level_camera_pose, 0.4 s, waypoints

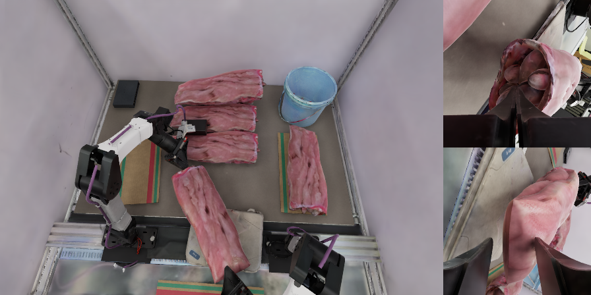R 22 847 -3, -60 49 63, -35 -87 35, 52. L -134 841 358, 70 65 -29, 58 -75 -31, 0. Camera 968, 0 88 47, 100 0 0
R506712249440549563465413535052 L467710339570565471558425469000

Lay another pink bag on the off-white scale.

R499703248439544565469410532048 L481700331567559455548419466000
